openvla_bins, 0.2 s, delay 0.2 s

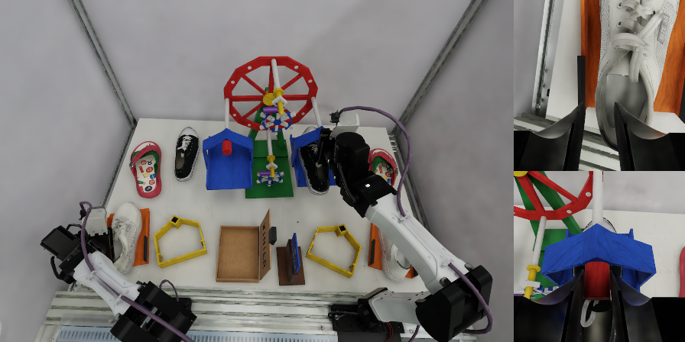R 195 -78 817, -6 -64 76, 100 -3 6, 26. L -453 243 849, -25 -2 97, 97 -9 25, 28. Camera 931, 3 -57 -82

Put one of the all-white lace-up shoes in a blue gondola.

128 128 128 128 128 128 0 128 128 128 128 128 128 82
